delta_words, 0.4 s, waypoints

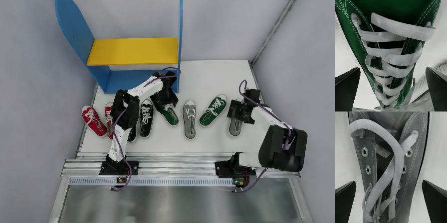R 389 822 384, 15 90 41, 94 0 -33, 86. L -25 816 453, 1 100 6, 88 -4 47, 86. Camera 859, -2 88 47, 100 3 0

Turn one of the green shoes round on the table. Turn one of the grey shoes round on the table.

R left 1 down 11 near 8 tipnear 2 cw 1 tipleft 1 L left 6 down 26 near 7 tipnear 3 cw 1 tipleft 2
